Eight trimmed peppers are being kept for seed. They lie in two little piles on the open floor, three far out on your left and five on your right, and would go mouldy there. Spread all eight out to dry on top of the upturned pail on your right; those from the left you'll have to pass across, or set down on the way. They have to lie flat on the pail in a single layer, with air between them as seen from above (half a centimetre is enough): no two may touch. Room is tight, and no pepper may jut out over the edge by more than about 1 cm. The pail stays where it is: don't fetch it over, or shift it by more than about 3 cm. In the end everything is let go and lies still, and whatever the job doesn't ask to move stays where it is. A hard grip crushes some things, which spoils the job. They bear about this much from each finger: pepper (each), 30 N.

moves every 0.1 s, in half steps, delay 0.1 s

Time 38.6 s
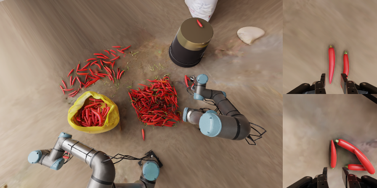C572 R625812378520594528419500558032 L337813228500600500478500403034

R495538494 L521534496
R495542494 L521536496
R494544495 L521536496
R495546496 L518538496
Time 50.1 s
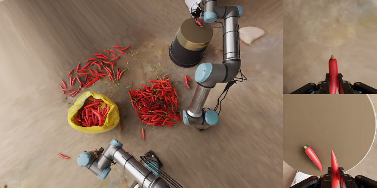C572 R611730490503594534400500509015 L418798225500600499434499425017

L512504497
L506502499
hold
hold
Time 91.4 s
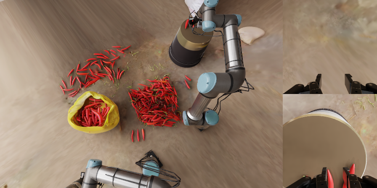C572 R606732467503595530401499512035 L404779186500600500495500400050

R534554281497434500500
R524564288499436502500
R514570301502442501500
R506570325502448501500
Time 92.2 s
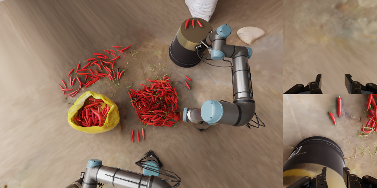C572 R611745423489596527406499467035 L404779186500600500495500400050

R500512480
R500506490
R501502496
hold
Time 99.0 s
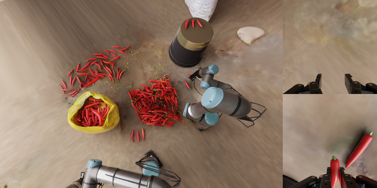C572 R617818397475594523433500426018 L404779186500600500495500400049

R505488496
R503494500
hold
hold
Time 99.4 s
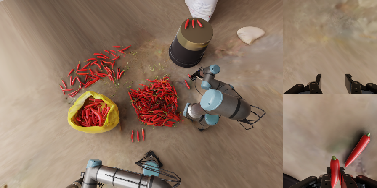C572 R618816396475594523433500426018 L404779186500600500495500400049

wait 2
R505492506
R521474528
R549442559
R579402591
R608362616500502500500
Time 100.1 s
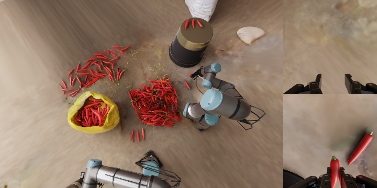C572 R620812399475594523433500426018 L404779186500600500495500400049

R630322630
R606352602
R615328596500504500500
R621308585
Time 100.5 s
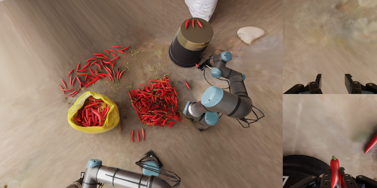C572 R634795414475594523432500427018 L404779186500600500495500400049

R627282577500506500500
R601324555
R593320542
R584330528
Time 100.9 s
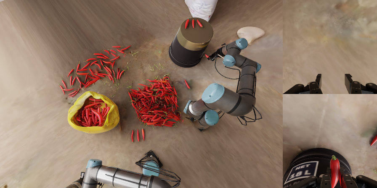C572 R648771423476594524431500428018 L404779186500600500495500400049

R574342518
R559372511
R538412506
R523448502
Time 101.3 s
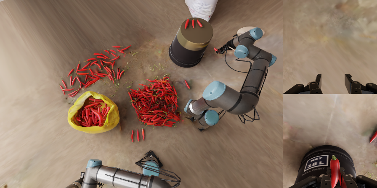C572 R657752426476594524430500429018 L404779186500600500495500400049

R512474501
R504490501
hold
hold
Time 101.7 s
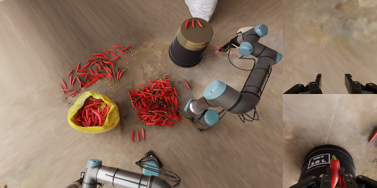C572 R659748426476594524430500429018 L404779186500600500495500400049

hold
R501498508
R501488528500502500500
R501472558
R497456595
R492442631498502499500
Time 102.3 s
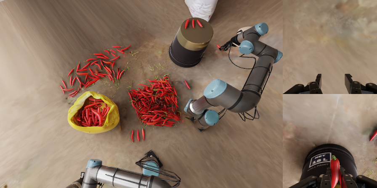C572 R659746429476594524430500429018 L404779186500600500495500400049

R483432662
R470430687498504499500
R454434702
R438442711
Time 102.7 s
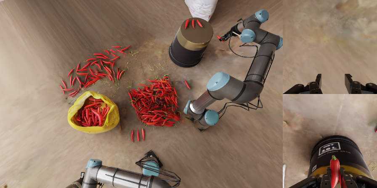C572 R658738447476594524429500430018 L404779186500600500495500400049

R422454709
R408466696500504500500
R403478677
R405490651
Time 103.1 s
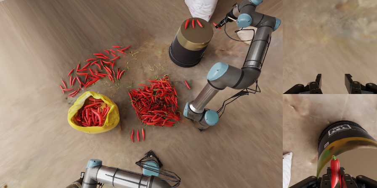C572 R650732472477594524428500431018 L404779186500600500495500400049

R415496621
R433502587
R454502555
R472502531
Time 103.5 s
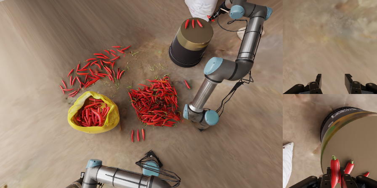C572 R640731488477594524427500431018 L404779186500600500495500400049

R485502516
R492502507
R496502502
hold
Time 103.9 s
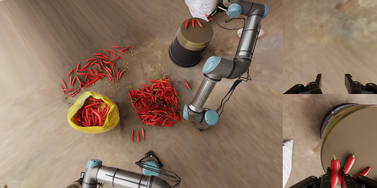C572 R637731491477594524427500431018 L404779186500600500495500400049

hold
hold
hold
hold
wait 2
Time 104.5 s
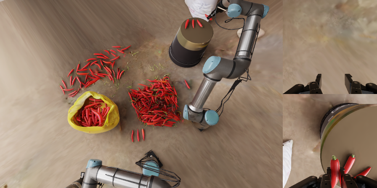C572 R637731491477594524427500431018 L404779186500600500495500400049

R501496498
R500496500
hold
hold
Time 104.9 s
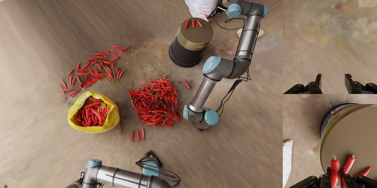C572 R637731491477594524427500431018 L404779186500600500495500400049

hold
R501510498502502501500
R501520498
R502532497502504501500
R501540496
R501544496
R500546497
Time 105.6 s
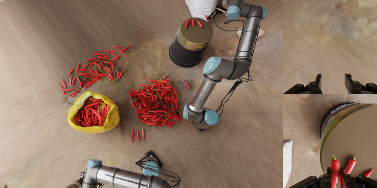C572 R637734491477594525427500432018 L404779186500600500495500400049

R500548497
R498548499
R498548499
R498546499
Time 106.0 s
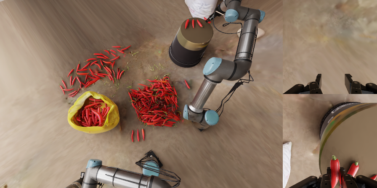C572 R637739490477594526426500432018 L404779186500600500495500400049

R498542499
R500536500
R500526500500502500507
R500518500500502500507
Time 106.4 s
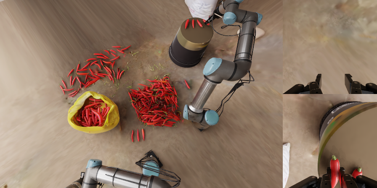C572 R637744490477594526426500432018 L404779186500600500495500400049

R500510500500502500507
R498506499500500500507
R498504499
hold
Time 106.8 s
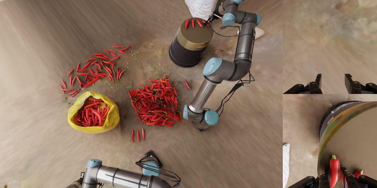C572 R637746490477594526426500433025 L404779186500600500495500400049

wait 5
R500490500
R500480500
R500470500
R500464500
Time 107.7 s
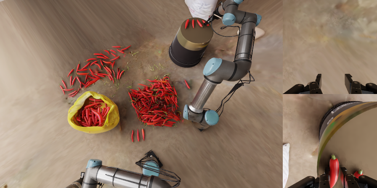C572 R637745490477594526426500433025 L404779186500600500495500400049

R500462500
R500462503
R500462503497500500509
R500462503497500500509
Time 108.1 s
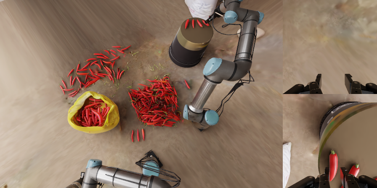C572 R637740490477594526426501433025 L404779186500600500495500400049

R502462501499500502509
R502464501500500500509
R502474501
R502482501
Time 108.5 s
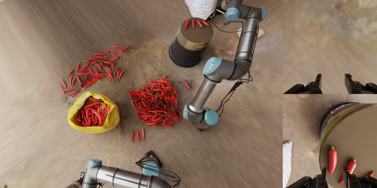C572 R637735490477594526426500433034 L404779186500600500495500400049

R502492501
hold
hold
hold
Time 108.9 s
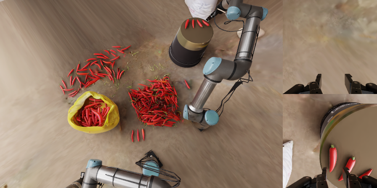C572 R637733490477594526426501433034 L404779186500600500495500400049

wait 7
R498498493498502499500
R499496474497504500500
R499494442494506498500
R500492403492508497500
R499494364491512496500
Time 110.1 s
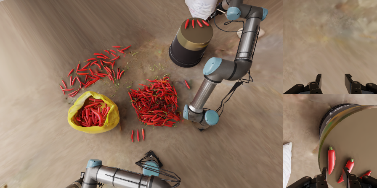C572 R637734488477594525425499434034 L404779186500600500495500400049

R497500330488514493500
R493512302486516492500
R488524282486516492500
R484538274486516492500
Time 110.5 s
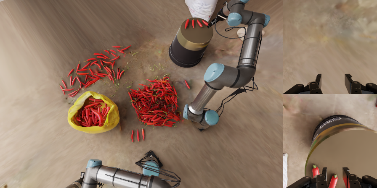C572 R637734469481596521422498438034 L404779186500600500495500400049

R482548277486516492500
R483554292488514493500
R483554322490512493500
R486544365492510494500
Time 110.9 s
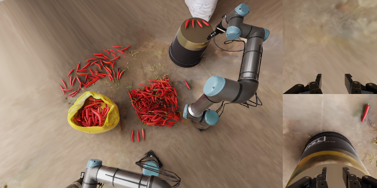C572 R635739443485598516418497443034 L404779186500600500495500400049

R490530410495506496500
R494518448
R498510473
R500504487
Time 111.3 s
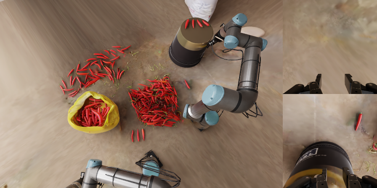C572 R634743430487598514416497446034 L404779186500600500495500400049

R500500493
R501500496
hold
hold
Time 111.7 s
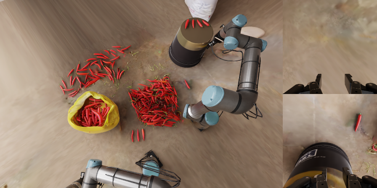C572 R634744429487598514416497446034 L404779186500600500495500400049

hold
R497510498
R486538492498504499500
R473580480494506498500
R454630461491510496500
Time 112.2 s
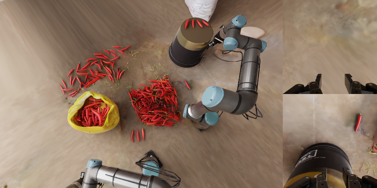C572 R633745428488598514416497446034 L404779186500600500495500400049

R437678438486514495500
R424716411485518494500
R436676422488514493500
R433692400486516492500
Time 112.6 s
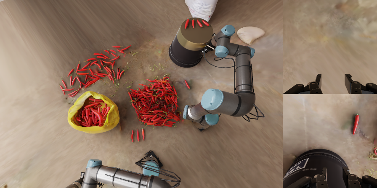C572 R627764422490599510413496451034 L404779186500600500495500400049

R429700377487516490500
R426714352486518489500
R441670376489514492500
R443662365490514490500
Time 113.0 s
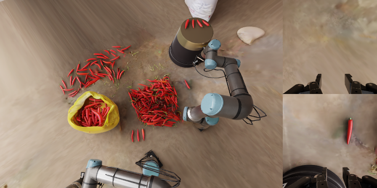C572 R619788409494600505410497457034 L404779186500600500495500400049

R451646366492514491500
R457632370493512492500
R466604392495510494500
R478570426496506495500
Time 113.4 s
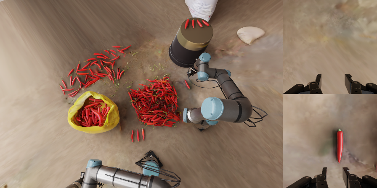C572 R612806393498600501407499463034 L404779186500600500495500400049

R486542455
R492522477
R496510489
R496504495
